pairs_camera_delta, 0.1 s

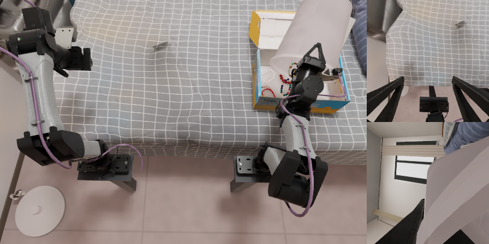R 430 -239 765, 40 -91 12, 12 18 98, 10. L -354 -195 782, 0 -7 100, 100 -1 0, 90. Camera 1470, 0 -39 -92

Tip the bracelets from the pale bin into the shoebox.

R: position x=-16 y=+14 z=-34 rotation rx=+11.5 ry=+2.0 rz=-4.7 grip=-10 | L: position x=+0 y=+0 z=+0
